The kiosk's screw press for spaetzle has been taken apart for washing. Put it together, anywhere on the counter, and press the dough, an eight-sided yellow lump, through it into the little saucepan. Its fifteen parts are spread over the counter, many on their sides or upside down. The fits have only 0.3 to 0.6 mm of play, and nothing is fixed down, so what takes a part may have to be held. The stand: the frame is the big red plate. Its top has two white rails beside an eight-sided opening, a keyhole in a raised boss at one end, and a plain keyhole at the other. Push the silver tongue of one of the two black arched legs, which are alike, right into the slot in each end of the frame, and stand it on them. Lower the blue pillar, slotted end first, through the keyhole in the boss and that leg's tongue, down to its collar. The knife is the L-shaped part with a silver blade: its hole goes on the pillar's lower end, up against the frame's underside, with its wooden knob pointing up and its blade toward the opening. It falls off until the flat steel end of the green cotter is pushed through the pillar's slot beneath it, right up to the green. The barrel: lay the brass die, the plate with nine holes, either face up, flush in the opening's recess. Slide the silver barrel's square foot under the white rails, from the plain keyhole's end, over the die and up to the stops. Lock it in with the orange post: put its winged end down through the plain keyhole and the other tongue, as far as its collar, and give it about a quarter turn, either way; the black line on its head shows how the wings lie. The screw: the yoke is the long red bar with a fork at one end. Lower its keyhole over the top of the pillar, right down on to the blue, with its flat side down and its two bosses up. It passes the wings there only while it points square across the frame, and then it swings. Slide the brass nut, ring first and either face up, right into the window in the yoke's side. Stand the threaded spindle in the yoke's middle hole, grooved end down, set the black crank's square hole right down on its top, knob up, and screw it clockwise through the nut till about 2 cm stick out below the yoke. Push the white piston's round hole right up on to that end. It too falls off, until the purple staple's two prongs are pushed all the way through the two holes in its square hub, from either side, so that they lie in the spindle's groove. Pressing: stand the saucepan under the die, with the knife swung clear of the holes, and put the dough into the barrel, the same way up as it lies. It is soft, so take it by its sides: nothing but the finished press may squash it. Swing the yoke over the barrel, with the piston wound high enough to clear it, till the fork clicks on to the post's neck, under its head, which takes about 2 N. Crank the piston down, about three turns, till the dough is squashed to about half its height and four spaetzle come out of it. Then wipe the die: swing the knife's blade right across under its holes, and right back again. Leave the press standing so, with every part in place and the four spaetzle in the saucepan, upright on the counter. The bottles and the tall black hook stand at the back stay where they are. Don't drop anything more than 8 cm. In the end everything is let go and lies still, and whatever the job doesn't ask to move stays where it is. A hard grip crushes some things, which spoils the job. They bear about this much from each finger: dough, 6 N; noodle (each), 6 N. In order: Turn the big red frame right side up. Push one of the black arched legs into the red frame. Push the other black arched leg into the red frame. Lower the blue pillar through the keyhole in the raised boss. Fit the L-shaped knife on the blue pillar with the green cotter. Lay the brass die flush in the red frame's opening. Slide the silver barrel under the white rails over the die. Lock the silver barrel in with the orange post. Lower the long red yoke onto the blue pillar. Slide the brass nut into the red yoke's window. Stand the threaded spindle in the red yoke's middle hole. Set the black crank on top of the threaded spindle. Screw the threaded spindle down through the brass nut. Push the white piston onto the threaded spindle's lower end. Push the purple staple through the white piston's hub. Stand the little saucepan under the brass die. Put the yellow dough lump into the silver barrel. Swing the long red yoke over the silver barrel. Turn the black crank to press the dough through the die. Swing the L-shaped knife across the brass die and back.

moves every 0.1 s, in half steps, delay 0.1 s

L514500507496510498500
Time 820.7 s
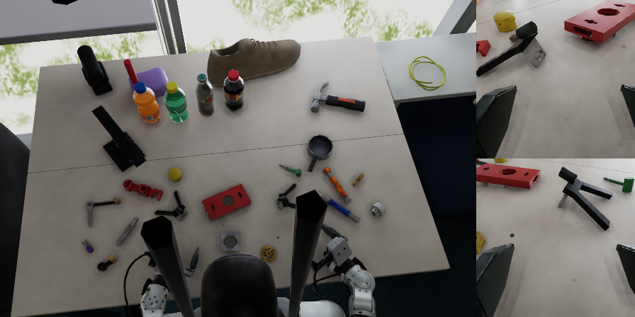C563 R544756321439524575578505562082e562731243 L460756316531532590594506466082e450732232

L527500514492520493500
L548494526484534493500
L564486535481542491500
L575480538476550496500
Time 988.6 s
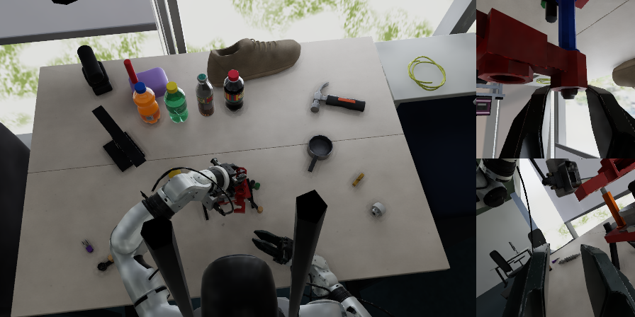C563 R506734315414464536514551585024e566732259 L501721352554569548433501574027e444689302

R523506514487530487500
R546506527480546478500
R561504541478554472500
R584508552472562468500
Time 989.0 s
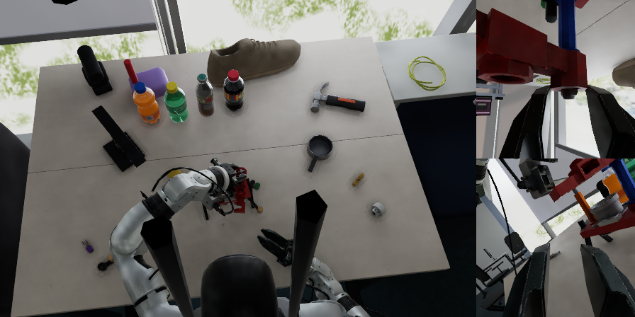C563 R513737319423480560540559570024e569729254 L501721352554569548433501574027e444689302

R596508559470568466500
R610512564468572466505
R615512567466574465505
R619516567466574465505
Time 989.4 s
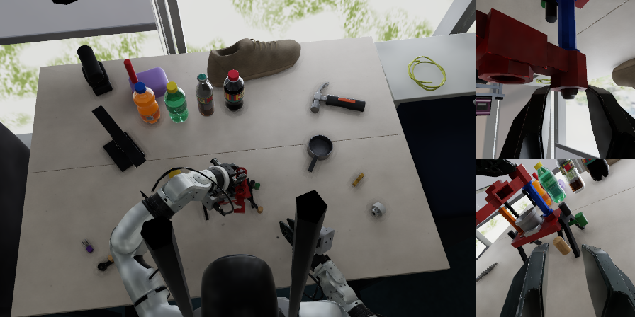C563 R534741331459513590578555528029e573723251 L501721352554569548433501574027e444689302

R621520567465574463500
R626522565465574463500
R628526564463576463500
R628532560461576463500
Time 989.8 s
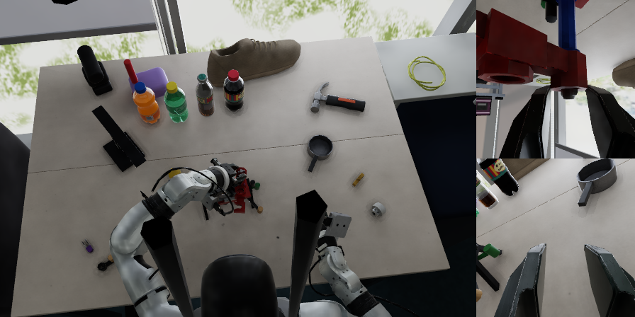C563 R555745343505536593591537480030e574723260 L501721352554569548433501574027e444689302

R628538556461574463500
R615546547462566467500
R601546540466560471500
R582546530472548476500
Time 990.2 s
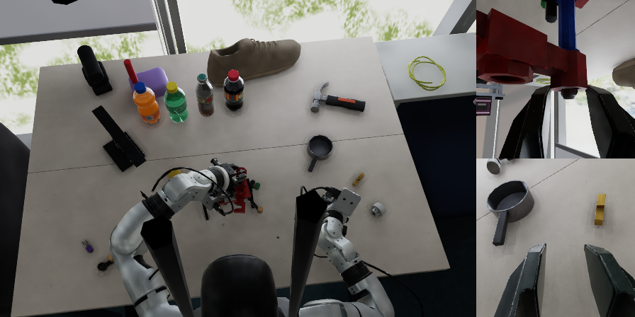C563 R570750352541548578582517446030e571726273 L501721352554569548433501574027e444689302

R570538525478540478500
R553528518485528483500
R537520515491520487500
R521508510497510490500
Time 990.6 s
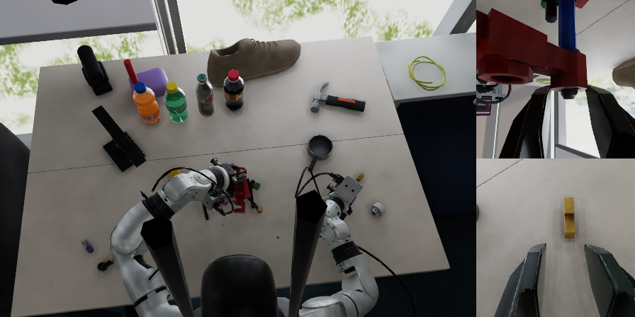C563 R579757355558552563572503431030e566727282 L501721352554569548433501574027e444689302

R514498507500504494500
R506490506
R503488508
R503488508
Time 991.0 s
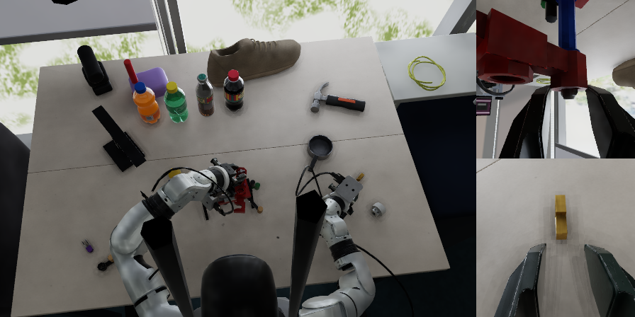C563 R580758355560551561571501429030e565727283 L501721352554569548433501574027e444689302

R503488508
R504488506
R502492504
R502494502
R502496502
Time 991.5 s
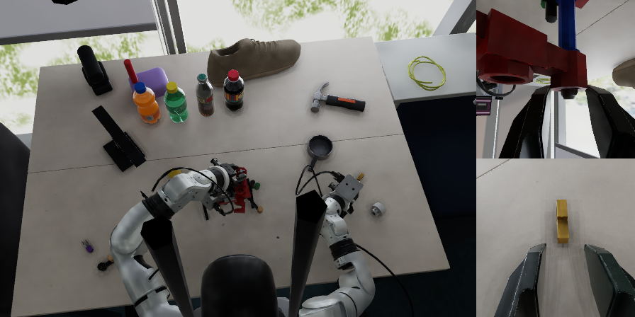C563 R581757356561550562571501429030e565727284 L501721352554569548433501574027e444689302

hold
hold
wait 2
R508508507498500500500
R511514513496498502500
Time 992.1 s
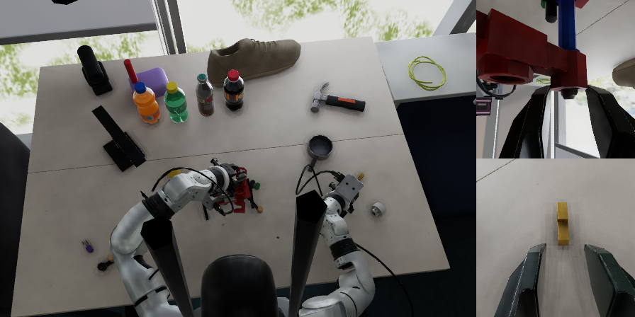C563 R581757357561550562571501430030e565727284 L501721352554569548433501574027e444689302

R511514511494498502500
R508518507494498502500
R506516506
R507516509
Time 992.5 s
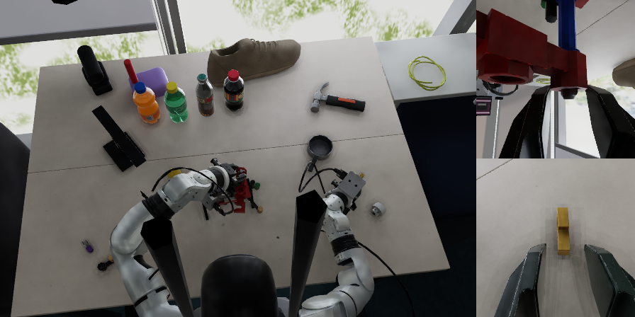C563 R584758359560551561571500430030e564726286 L501721352554569548433501574027e444689302

R503516508
R503516508
R503514508
R500512506498498502470
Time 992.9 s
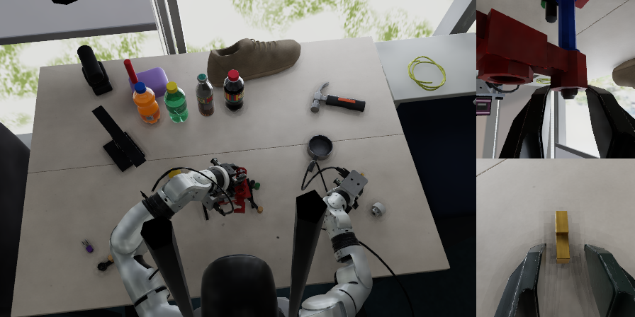C563 R585760360560551561571500430030e563726287 L501721352554569548433501574027e444689302

R496510502498498502470
R494506502498498500483
R494506500498498500491
R494506500498498500491
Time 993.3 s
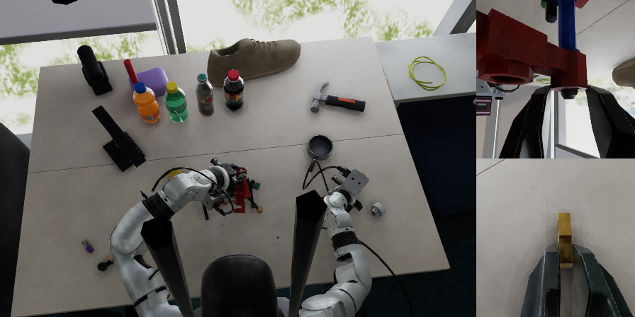C563 R586760361560552561571500430010e563726288 L501721352554569548433501574027e444689302

R492506499498498502491
R492506499
R494506500
R494506500
R496506500
R496504498
R498504498
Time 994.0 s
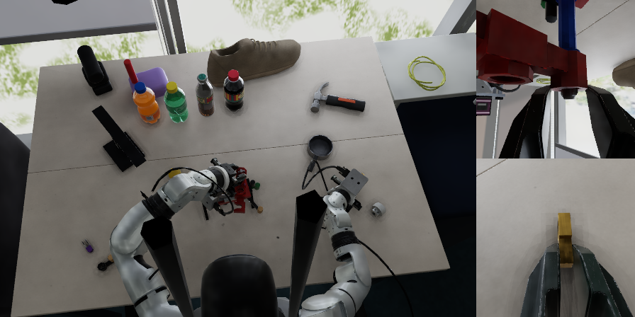C563 R585760361560552561571500430010e563726288 L501721352554569548433501574027e444689302

R498504498
R500504498
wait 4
R500486498500498498492
R498470498500496496492
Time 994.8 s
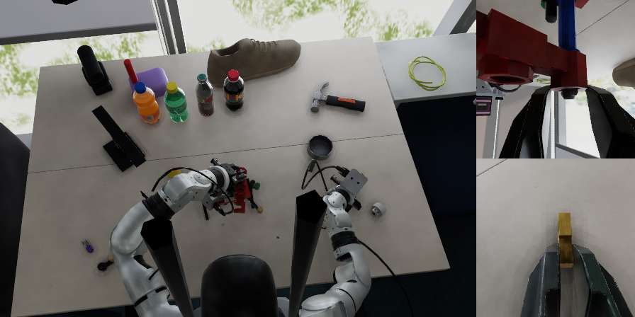C563 R585760361559552561572500430010e564726287 L501721352554569548433501574027e444689302

R488448497507480480492
R482426497519470465492
R464414493528454448491
R440412492532444440492
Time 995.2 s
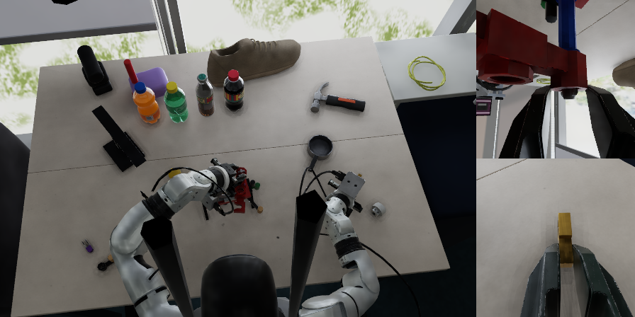C563 R581755358555542572582491443010e568725282 L501721352554569548433501574027e444689302

R427414489537438435492
R417418488539436435492
R411424485539436435492
R409428481537436437492
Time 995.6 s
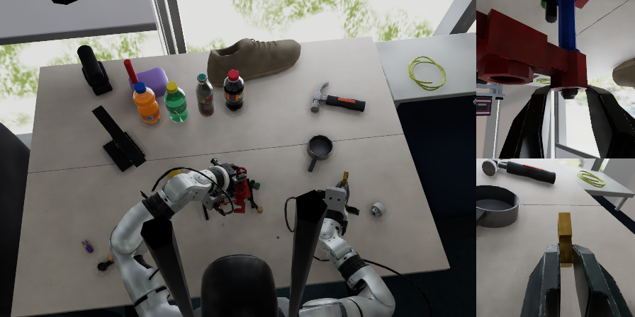C563 R569745355534512593590466472010e573723274 L501721352554569548433501574027e444689302

R405436477535436436492
R404440473535434436492
R400446469533434436492
R400452467533434436492
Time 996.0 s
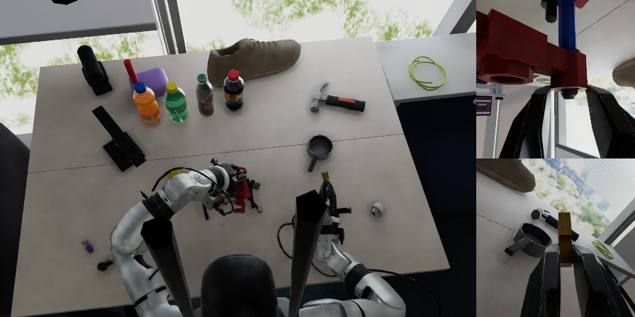C563 R553736351497489599578437495010e576718272 L501721352554569548433501574027e444689302

R398458464531434436492
R398460464531434436492
R400462465531436434492
R395468462529436436492
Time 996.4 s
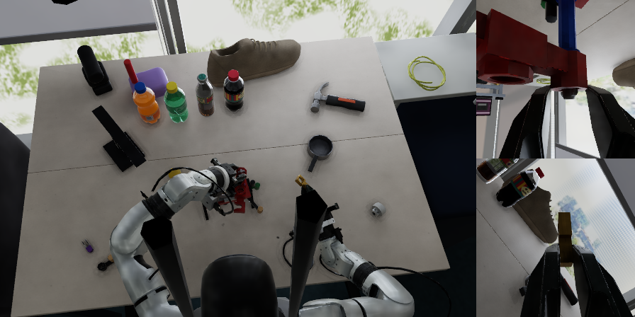C563 R536730346455483588548413507010e579713273 L501721352554569548433501574027e444689302

R400472467527440440492
R406478469524444446492
R422484476519454455492
R433490479517462461492
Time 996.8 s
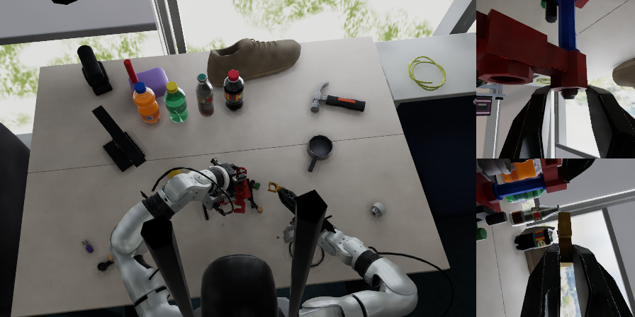C563 R518726341423493563513401504010e579709278 L501721352554569548433501574027e444689302

R453494486512474473492
R465496491509482481492
R480496495505490490492
R490494497504494496492
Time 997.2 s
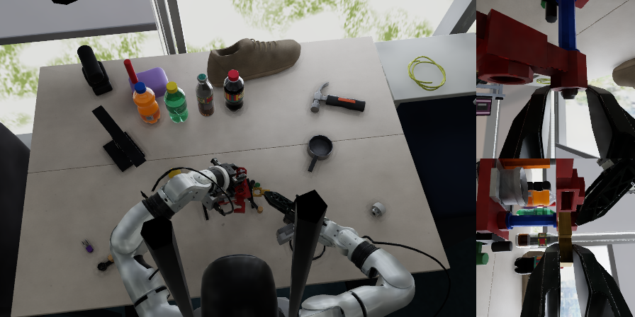C563 R513726340417499556502400502010e578708281 L501721352554569548433501574027e444689302

R496492498
R498490500
R500490500
R500490500
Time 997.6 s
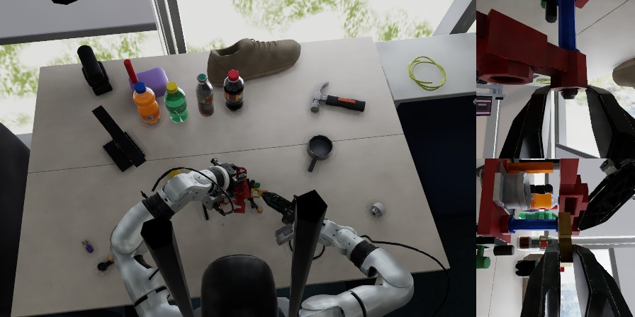C563 R512727339417499555502400502010e578708281 L501721352554569548433501574027e444689302

R500490500
R502490502
R502492502
R502496500
